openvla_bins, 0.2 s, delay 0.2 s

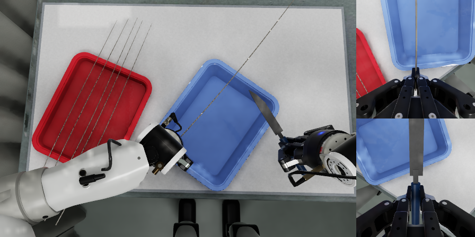R 241 58 627, -15 0 99, 84 -52 13, 15. L -16 68 691, 9 7 99, 74 67 -11, 4. Camera 837, -1 -15 -99

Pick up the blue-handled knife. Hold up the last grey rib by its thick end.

105 123 121 130 122 116 0 127 121 126 146 126 131 0
